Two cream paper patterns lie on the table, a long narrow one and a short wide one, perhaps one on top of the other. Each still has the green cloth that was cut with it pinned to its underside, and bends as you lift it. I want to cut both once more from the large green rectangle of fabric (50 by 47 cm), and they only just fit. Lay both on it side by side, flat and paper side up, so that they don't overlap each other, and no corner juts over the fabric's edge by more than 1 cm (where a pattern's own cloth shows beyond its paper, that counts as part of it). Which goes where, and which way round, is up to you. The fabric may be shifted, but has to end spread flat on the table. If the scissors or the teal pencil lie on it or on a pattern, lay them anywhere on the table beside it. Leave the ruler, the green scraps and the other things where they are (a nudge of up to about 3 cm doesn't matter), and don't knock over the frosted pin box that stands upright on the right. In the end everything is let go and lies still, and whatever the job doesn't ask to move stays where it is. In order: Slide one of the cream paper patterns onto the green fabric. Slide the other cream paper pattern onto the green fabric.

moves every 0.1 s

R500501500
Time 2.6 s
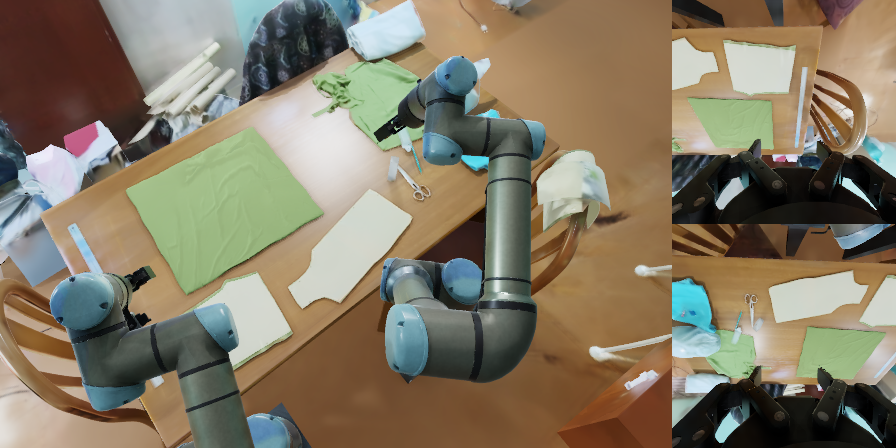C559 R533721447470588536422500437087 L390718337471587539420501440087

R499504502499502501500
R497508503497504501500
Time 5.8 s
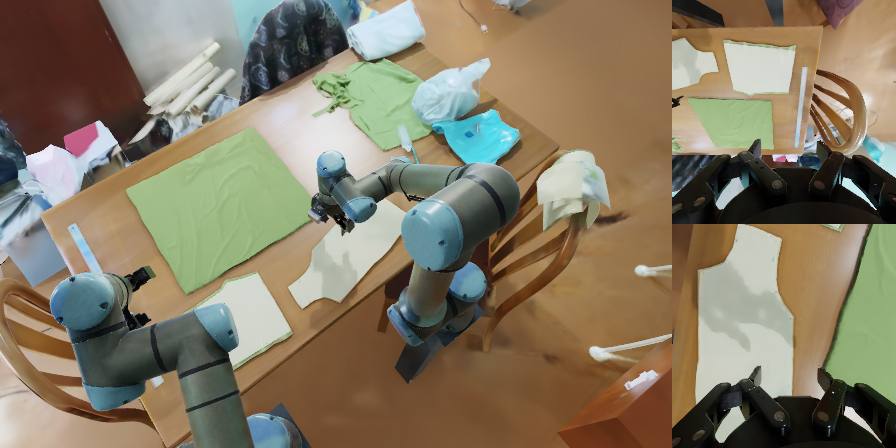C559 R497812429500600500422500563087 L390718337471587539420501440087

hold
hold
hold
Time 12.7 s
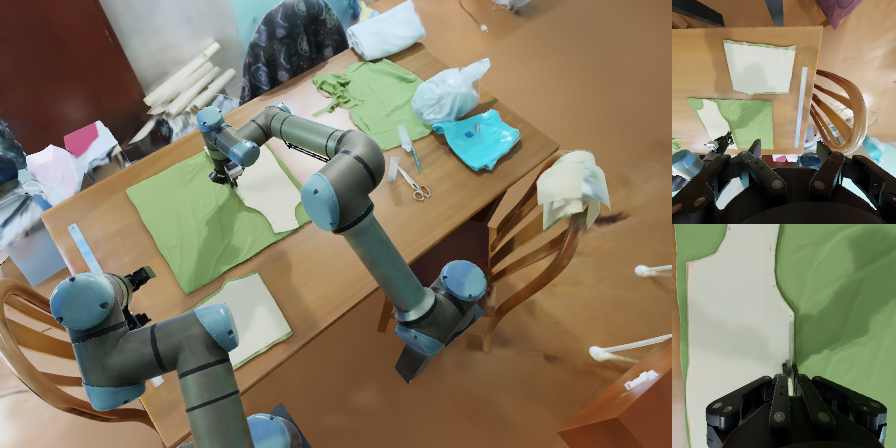C559 R413815471500600500419500442012 L390718337471587539420501440087

R500502500500500500515
R500502500500500500507
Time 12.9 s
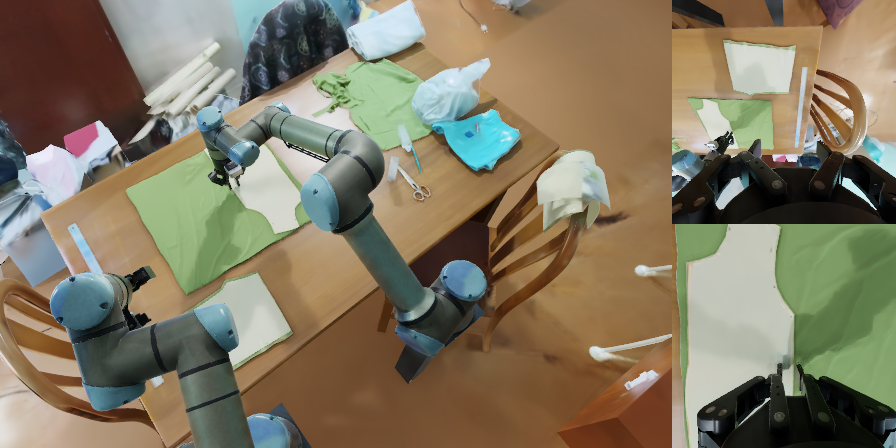C559 R413815471500600500419500442023 L390718337471587539420501440087

R500495500
R500487501
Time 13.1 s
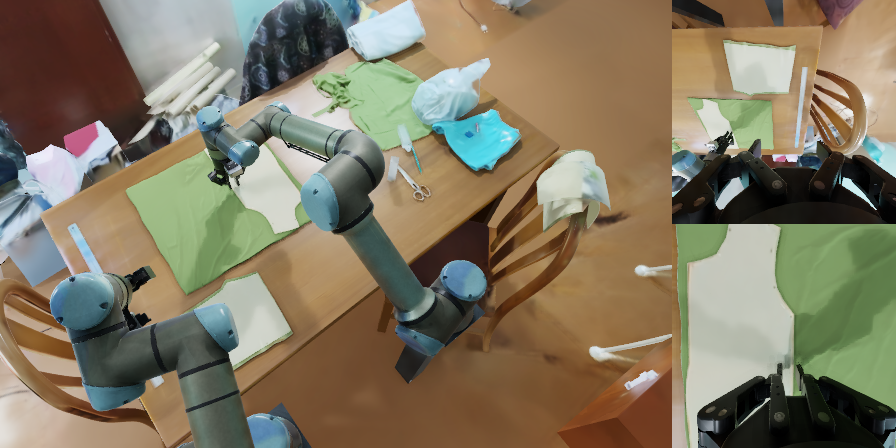C559 R413814471500600500419500442023 L390718337471587539420501440087

R500484500
R499482501
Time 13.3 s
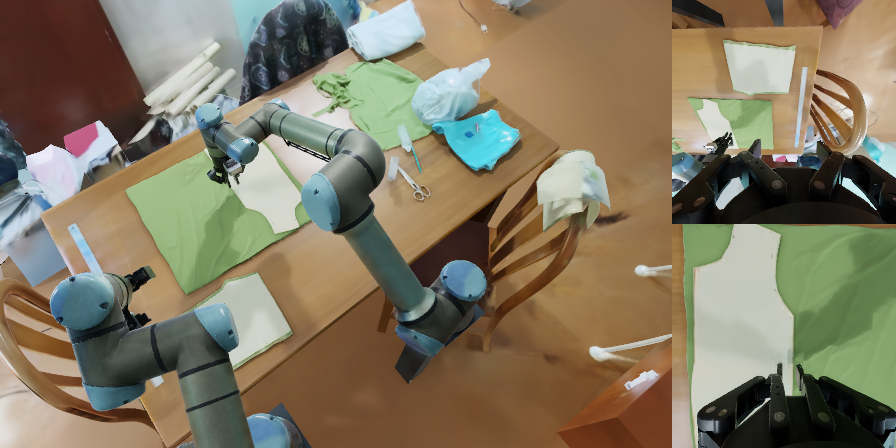C559 R413811471501600500419500442023 L390718337471587539420501440087

R500485501
R499491501
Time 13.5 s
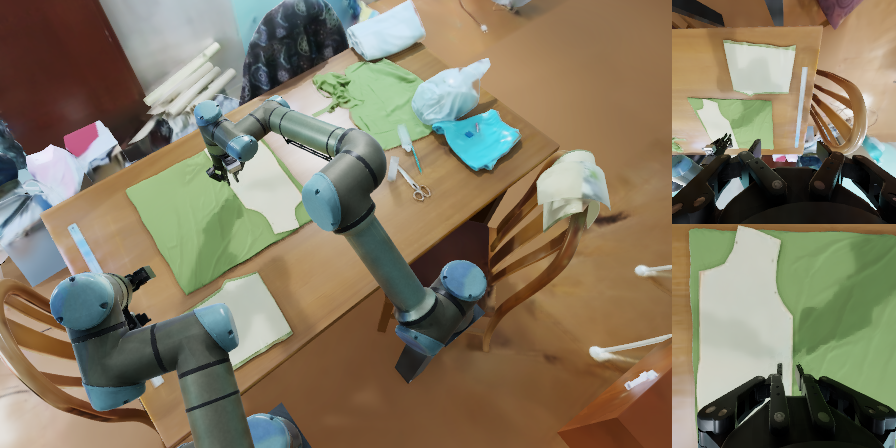C559 R413809471501600500419500442023 L390718337471587539420501440087

R500496501
hold
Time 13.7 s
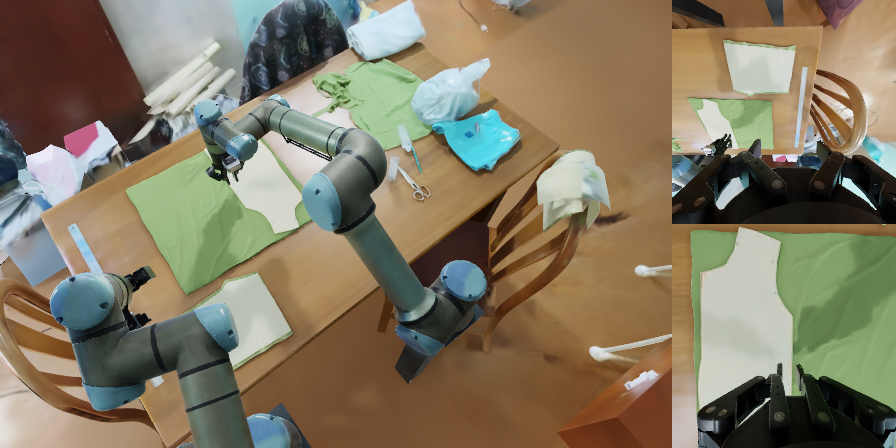C559 R413808471500600500419500442023 L390718337471587539420501440087

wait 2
R503495503
R513483509500500502500
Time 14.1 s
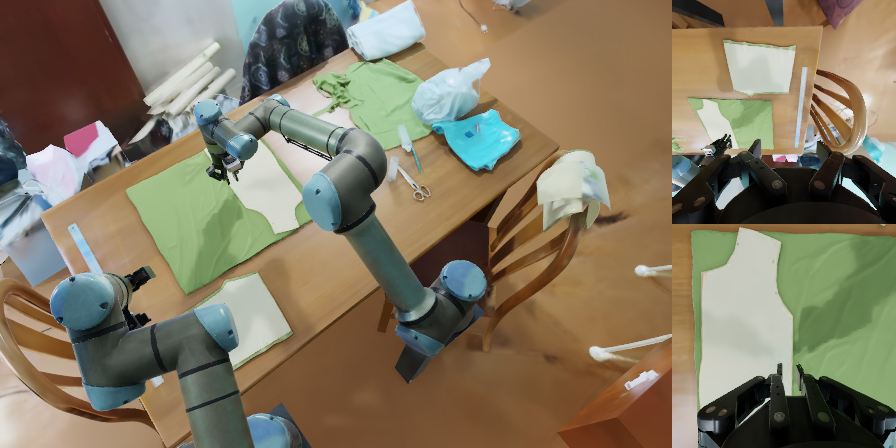C559 R414807472500600500419500442023 L390718337471587539420501440087

R527465518500500503500
R544446526500500505500
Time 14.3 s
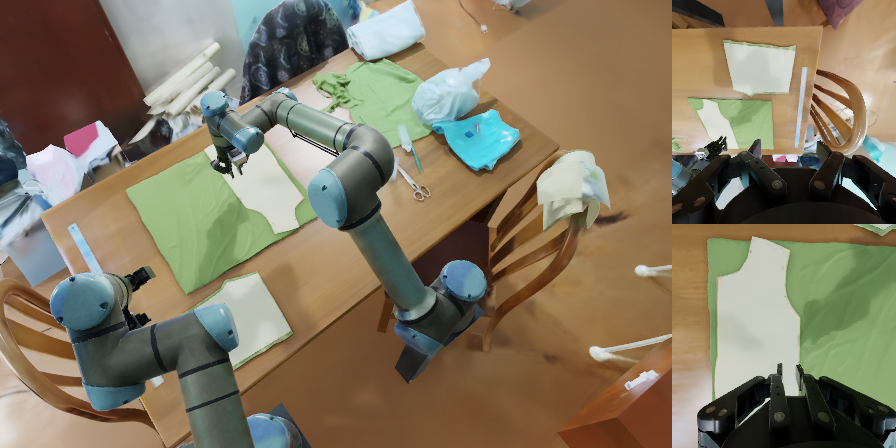C559 R419801475498600500419498442023 L390718337471587539420501440087

R559431531501500506500
R575420531501500507500
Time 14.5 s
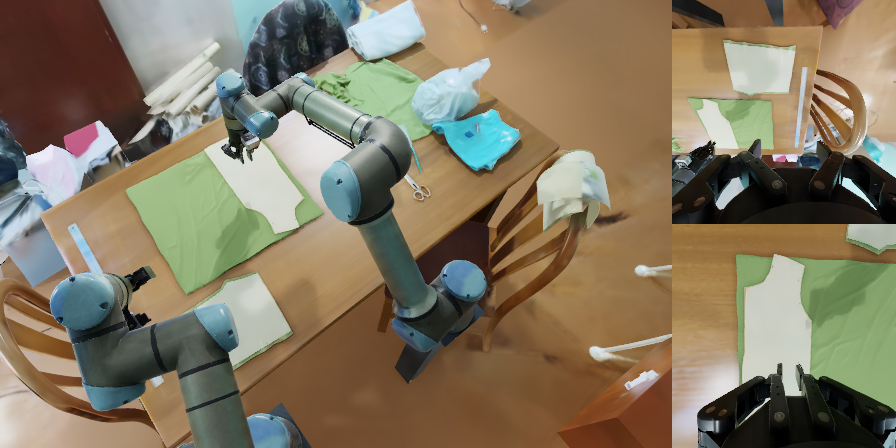C559 R430788481494600500419495442023 L390718337471587539420501440087

R587413527502500508500
R598409520503500508500
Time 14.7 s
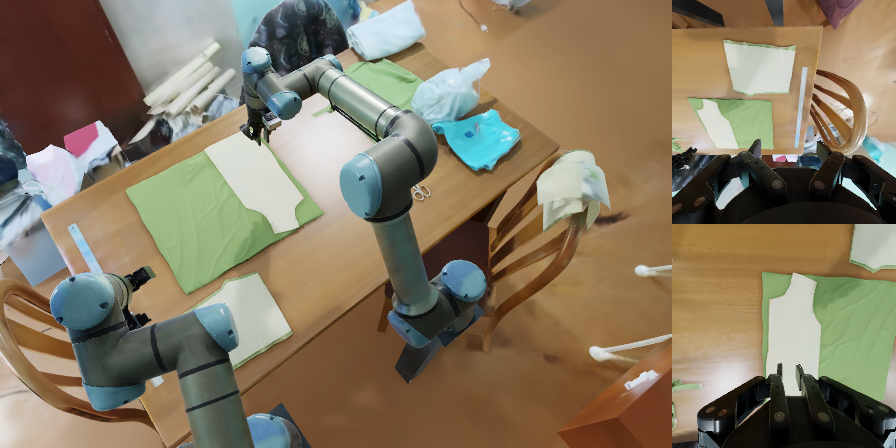C559 R446772486489599502419492442023 L390718337471587539420501440087

R605411509505500509500
R609413497506499509500
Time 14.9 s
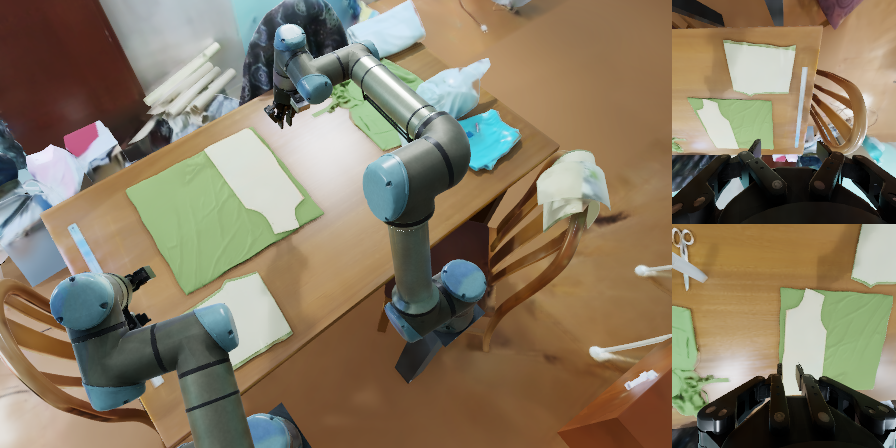C559 R466755487484599505420490441023 L390718337471587539420501440087

R609421484507499508500
R605429472508499507500
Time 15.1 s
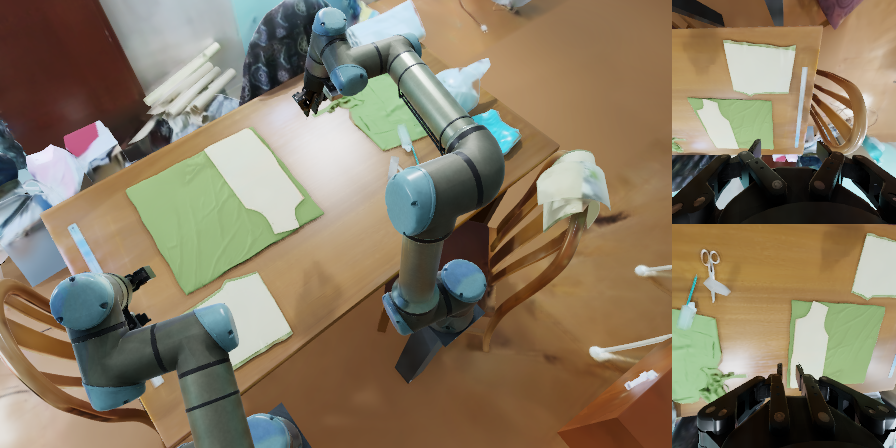C559 R485741484479597509421488440023 L390718337471587539420501440087

R598440462510500507500
R587452454511499506500
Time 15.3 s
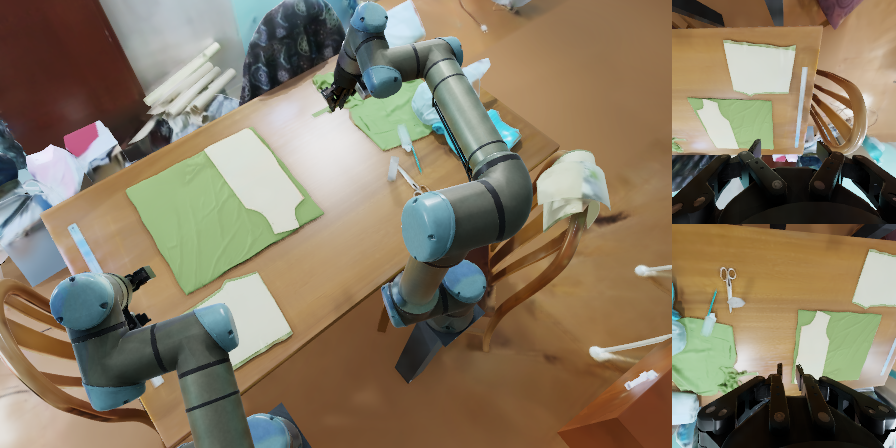C559 R503730477474595515421489439023 L390718337471587539420501440087

R576464449511499505500
R563475448511499503500
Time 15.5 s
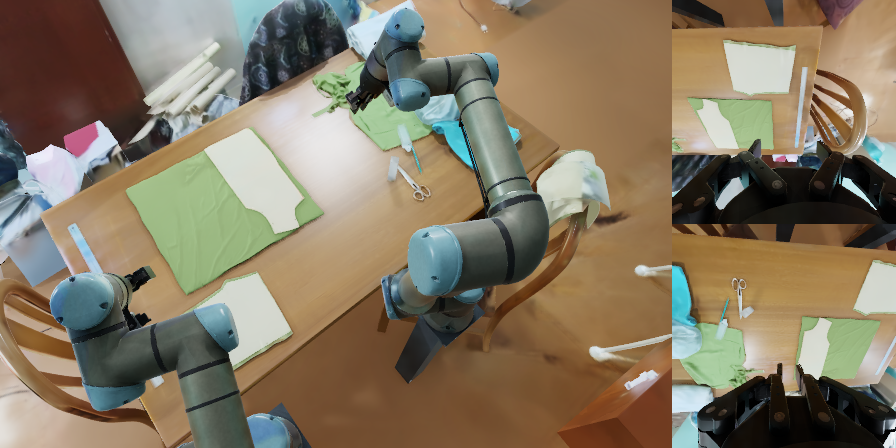C559 R516724468472593522422491438023 L390718337471587539420501440087

R551484450510500503500
R539492455509500501500
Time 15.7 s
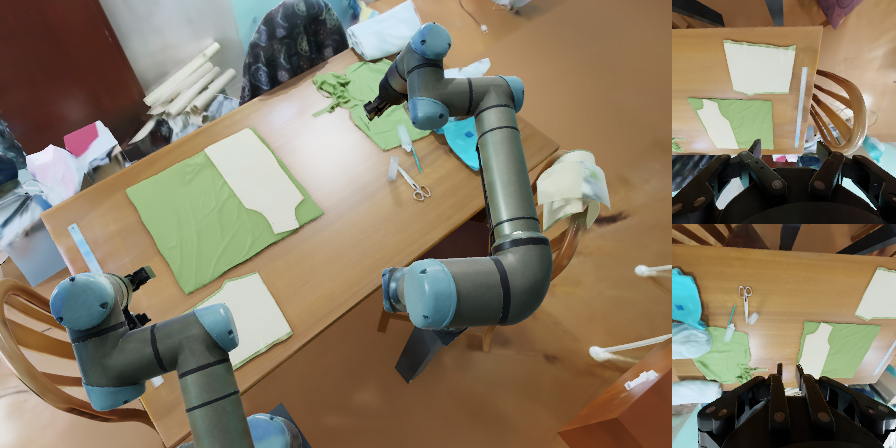C559 R525721459470591528422494437023 L390718337471587539420501440087

R530497461508500501500
R521501469507500500500
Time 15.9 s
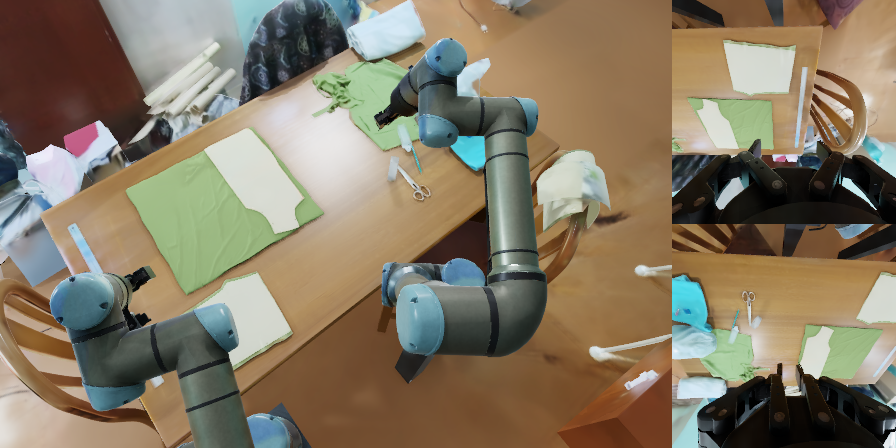C559 R530720452470590533422497437023 L390718337471587539420501440087

R514502478506500500500
R508503487503500500500
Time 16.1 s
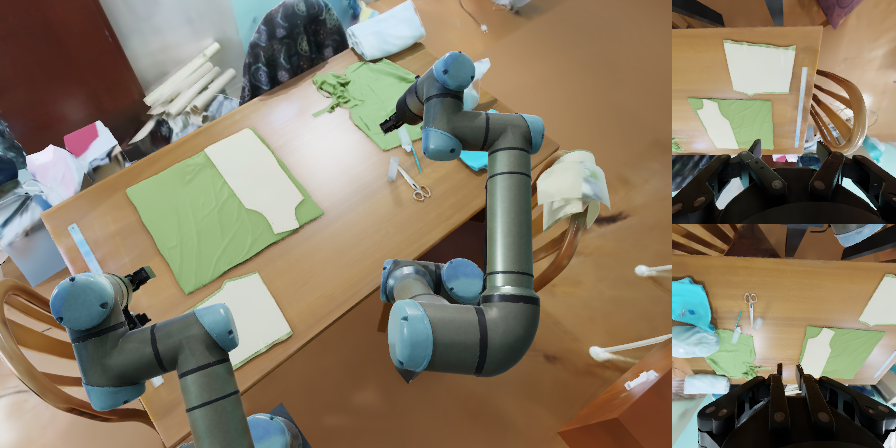C559 R533720448470589536422499437023 L390718337471587539420501440087

R504502494
R501502499
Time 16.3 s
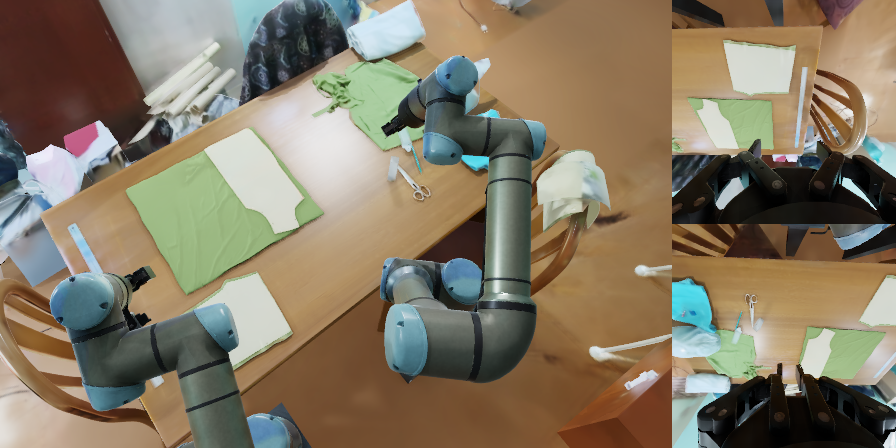C559 R533721447470588536422500437023 L390718337471587539420501440087

hold
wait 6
L500501501
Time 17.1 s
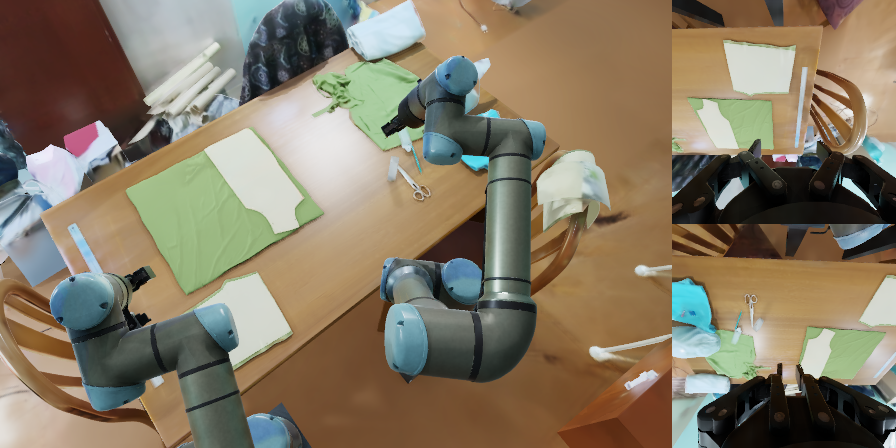C559 R533721447470588536422499437023 L390718337471587539420501440087

L499505505500497498500
L499510510500494496500
